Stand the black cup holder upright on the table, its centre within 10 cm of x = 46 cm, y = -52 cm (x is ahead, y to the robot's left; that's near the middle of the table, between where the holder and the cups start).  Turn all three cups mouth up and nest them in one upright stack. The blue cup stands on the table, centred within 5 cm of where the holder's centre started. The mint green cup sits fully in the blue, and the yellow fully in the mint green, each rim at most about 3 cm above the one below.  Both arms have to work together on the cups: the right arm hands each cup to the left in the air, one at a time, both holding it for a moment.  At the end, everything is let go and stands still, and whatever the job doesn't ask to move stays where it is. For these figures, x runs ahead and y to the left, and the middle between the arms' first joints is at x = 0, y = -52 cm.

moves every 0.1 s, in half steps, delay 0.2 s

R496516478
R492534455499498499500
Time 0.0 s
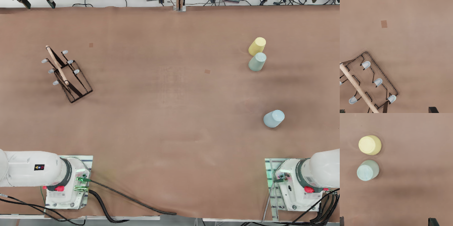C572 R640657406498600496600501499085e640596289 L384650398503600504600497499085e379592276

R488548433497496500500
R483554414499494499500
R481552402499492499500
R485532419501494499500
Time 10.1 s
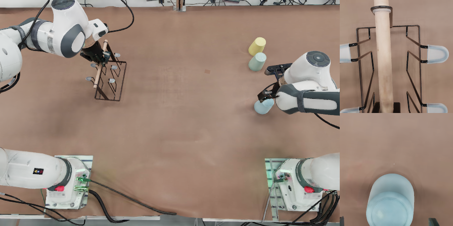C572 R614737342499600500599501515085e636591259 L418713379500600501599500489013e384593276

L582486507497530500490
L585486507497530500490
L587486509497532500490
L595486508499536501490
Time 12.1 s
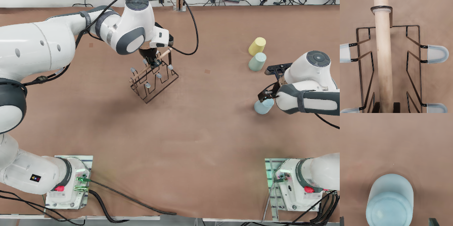C572 R614736342499600500599501515085e636591259 L477713375502600499566498424013e399602295

L584488506500530503490
L588492504499526501490
L588496507499524501490
L588498507499524501490
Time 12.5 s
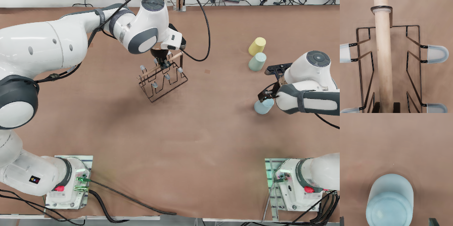C572 R614736342499600500599501515085e636591259 L488714375501600499554499416013e403606299

L584498506500522503490
L564496507500516503490
L547504508500510503490
L536508508499506501490
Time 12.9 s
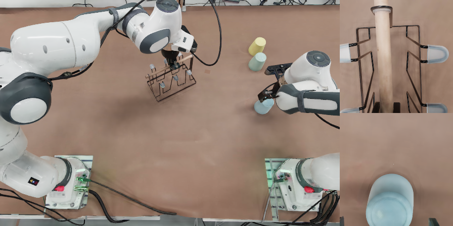C572 R614736342499600500599501515085e636591259 L499715374501600499545499411013e408611303

L529510507
L524510506
L526508504
L526504504
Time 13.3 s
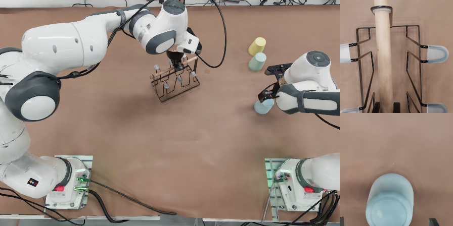C572 R614736342499600500599501515085e636591259 L503718375501600498543498410013e411614306

L527502506
L527502506
L526502507
L522498506
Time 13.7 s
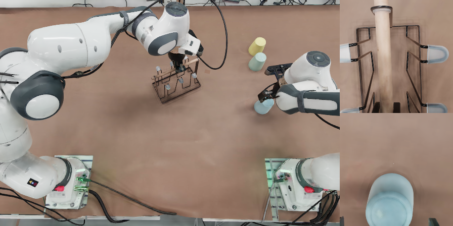C572 R614736342499600500599501515085e636591259 L504721374501600497542497409013e412616307

L519494506
L517492508
L516492506
L516492506
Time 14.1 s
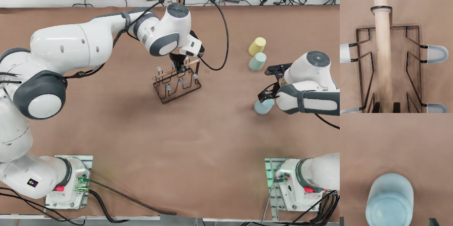C572 R614736342499600500599501515085e636591259 L505722374501600497542497409013e413617308

L513492506
L507494504
L501496501
L497498500
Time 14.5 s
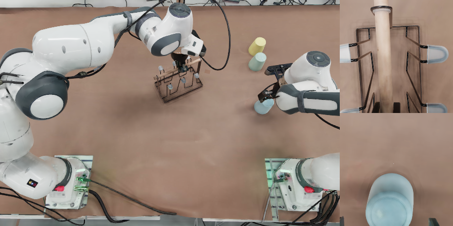C572 R614736342499600500599501515085e636591259 L508721375501600499541498409013e414618308

L496498499
L496500499
hold
hold
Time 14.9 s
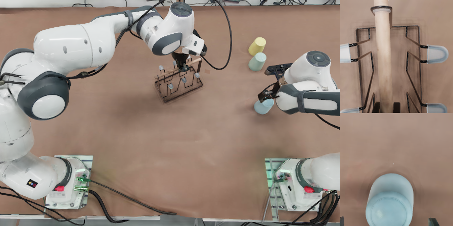C572 R614736342499600500599501515085e636591259 L508721375500600499542499409013e415618308

hold
R499514501 L499502499500500500532
R497530503 L499504499500500500532
R499544504 L499504499500500500532
R496556504 L497506497500500500522
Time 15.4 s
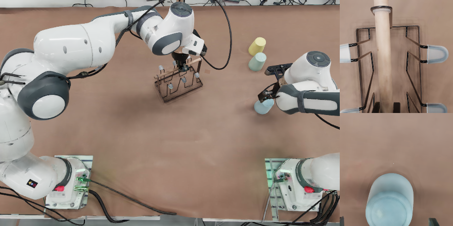C572 R614737342499600500599501516085e636591259 L508721375500600499542499409018e415618308

R495566506 L496492496500500500509
R492572506 L495478493
R490576508 L491458495501502496500
R490576508494502500500 L487442494501504490500
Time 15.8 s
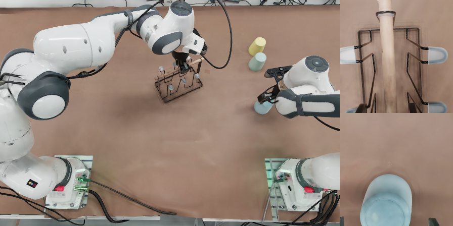C572 R615740341500600502599500516085e636591262 L508720376501600499542499409045e414618308

R490562508494504500500 L481444491502506480500
R488546508494504503500 L475454488500510473500
R486530512494502503500 L468470485498512466500
R487522515 L462480482500512465500
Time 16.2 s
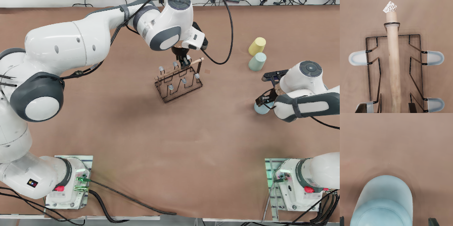C572 R615747341501600502599499516085e635591271 L509713378503600502542501409045e413616306

R487518515 L461486481501512463500
R488518513 L462486479501510463500
R489520509496502502460 L462484479503510464500
R492520503496502502460 L461484481504510463500
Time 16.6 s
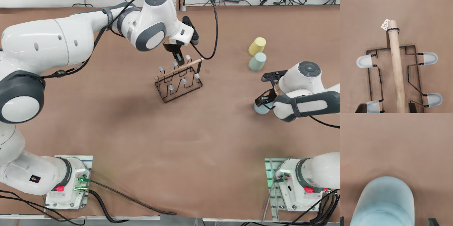C572 R615748341501600502599499516085e635592273 L506707379522597503536495407045e404608302

R494518500496502502460 L461482483505510464500
R497512497499502501460 L458484486505508464500
R498474496499500501460 L456484489507508466500
R496444496500500503460 L457484491507506466500
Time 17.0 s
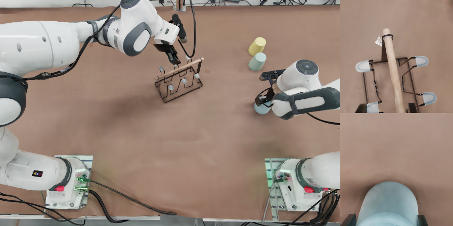C572 R614750343500600500599500515065e634592276 L504703378540592503529490405045e397603299

R496444496500500503460 L461492492507504477500
R483424498501498511490 L463494493506502481500
R467408497501498520490 L469494493506502481500
R453394498501496528490 L470490494506502478500
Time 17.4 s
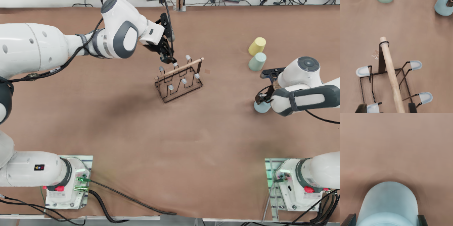C572 R613748344499600499599501514064e634592275 L501700378553584502523488403045e392601296

R462410495504496522490 L470496497506500484500
R452414497504496525490 L466496499506500484500
R439422496503496530490 L469494499505500483500
R425422499502496537490 L466492499506500481500
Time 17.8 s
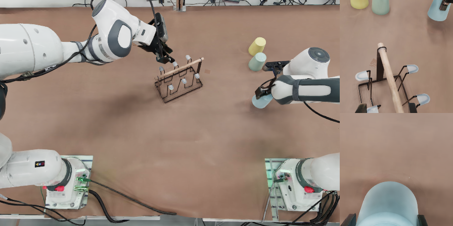C572 R608738347488599500598512513064e636591266 L499698378562578502518488403045e389600295

R439436496500494530490 L469496499505498486500
R433436499501494531490 L467496497505500486500
R426434501502496534490 L467496495505500483500
R412428504502496540490 L467492495505502480500
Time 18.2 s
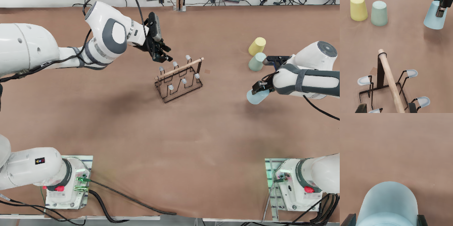C572 R600731349476597500596524513064e637591263 L497697379569572502516488402045e387599294

R431438499501494531490 L467496495505500486500
R428436502502494534490 L466496496505500486500
R421436504502494537490 L467494495503500484500
R410430507501494541490 L467492495503500481500
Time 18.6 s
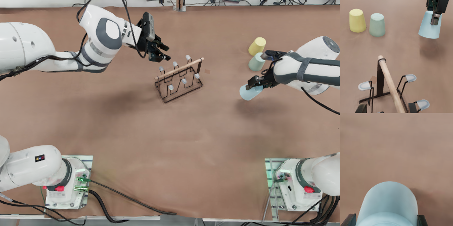C572 R590725352463593500592537513064e638591263 L496695379575566501512488401045e385599294

R429442503500494533490 L469496496504498487500
R427442506502496534490 L469496496505498486500
R421444509502496537490 L469494496505500483500
R409440514502496540490 L467492495506500481500
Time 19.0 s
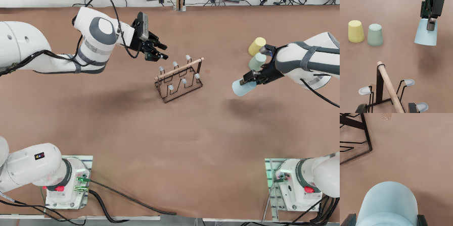C572 R580718354449586501586550513064e639591263 L494694380581559500509488401045e383599294

R428452511501494531490 L469496496505498486500
R426452513501494531490 L469496499505498486500
R419448515500494535490 L470494497505498483500
R407440519501494541490 L470492497505500480500
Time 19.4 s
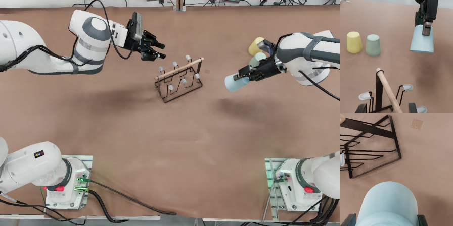C572 R571712357438578501578562513064e639591265 L491692380585552499505489401045e381599294

R427450515503496532490 L474496498503498484500
R426448516503496532490 L473496500505498483500
R420444517503496535490 L476494503505498480500
R407434519503496541490 L475494501505498477500
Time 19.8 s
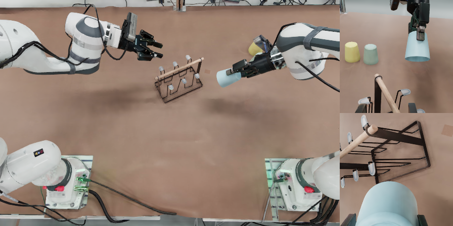C572 R561707360427568501568572513064e637591269 L489690379589545497502490401045e379599294

R429444516504496534490 L479498502503496481500
R427444518504496534490 L479498505502496480500
R423440519505496537490 L480496507503498479500
R410432521506496541490 L479494508504498474500
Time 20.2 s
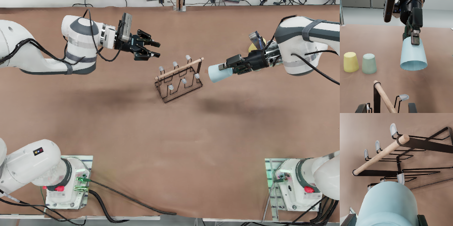C572 R551702363418557500557581513064e635592273 L487688379592538496499492400045e377599294

R430444518506496532490 L481498509503496479500
R426446519506496532490 L479498511502496477500
R420442519506498535490 L482494511502498474500
R409432520506498541490 L481492512503498473500
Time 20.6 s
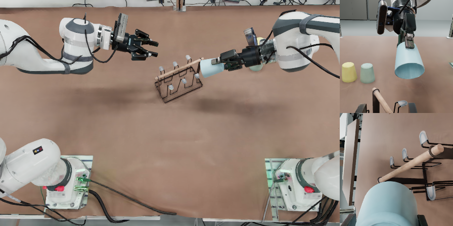C572 R541697366410544500544589513064e632593278 L485687379595531494495494400045e375599296

R427444515506498532490 L482494514502496477500
R423446514506498532490 L482492516503494476500
R416444515506498535490 L484486518503496473500
R404436516508498539490 L484482518503496470500
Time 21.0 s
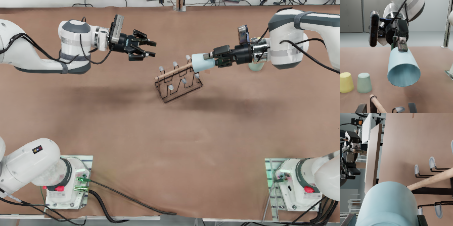C572 R531692369405531500531594512064e629595283 L483686378597523491492495400045e372601299

R424448512507498531490 L487486520503494476500
R420452511507498531490 L490482523502494474500
R416452510507500531490 L491478524502494474500
R411448509507500531490 L493474523502494474500
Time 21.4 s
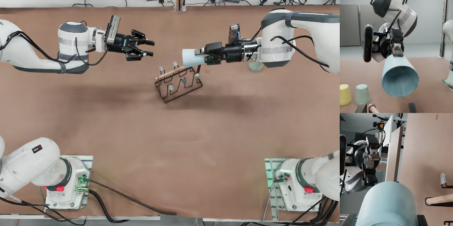C572 R521688371401517500517598512064e625598289 L481684378598515489489497401045e368603302

R418452507507500528490 L491476524502494477500
R428458505508500521490 L501482523502494480500
R441462503508500515490 L508488521502492486500
R449462502509500511490 L512492519501492487500
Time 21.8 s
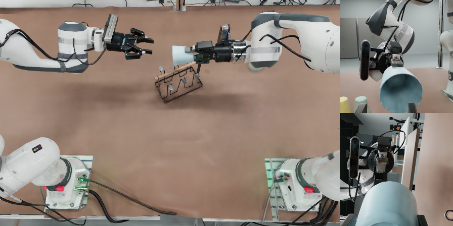C572 R510685372400506500506599512064e620601294 L481681379599507487487499401045e366605304

R456462501508500510490 L515494516501492490500
R463462499509502508490 L516496515500492492500
R466466499507502507490 L516496515500492492500
R467468497507502507490 L515496516500490492500
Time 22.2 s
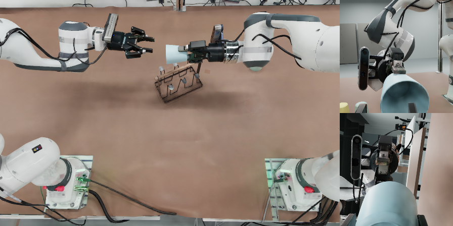C572 R504685373400503499503599512064e618603297 L482680380599504486486500401045e365607306

R466470499509502505490 L516498518501490493500
R467470500507502504490 L515498519501490493500
R473470500507502504490 L512500519501490493500
R479470500507504504490 L509502519500490494500
